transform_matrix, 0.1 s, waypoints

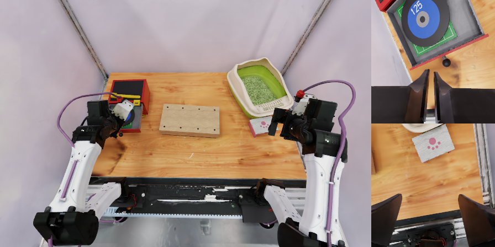R 210 -348 254, 69 -13 -71, -18 -98 0, 87. L 258 340 184, 67 6 -74, -39 -82 -42, 7. Camera -115 11 854, 50 2 -86, 2 -100 -2
right matrix: 0.703 -0.178 0.689 0.210 -0.124 -0.984 -0.128 -0.348 0.701 0.005 -0.713 0.254; gripper: 0.087
left matrix: 0.634 -0.389 0.668 0.258 -0.566 -0.822 0.059 0.340 0.526 -0.416 -0.742 0.184; gripper: 0.007

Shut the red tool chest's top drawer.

right matrix: 0.702 -0.179 0.689 0.210 -0.126 -0.984 -0.127 -0.348 0.701 0.002 -0.714 0.255
left matrix: 0.647 -0.066 0.760 0.234 -0.128 -0.991 0.023 0.342 0.752 -0.113 -0.650 0.170
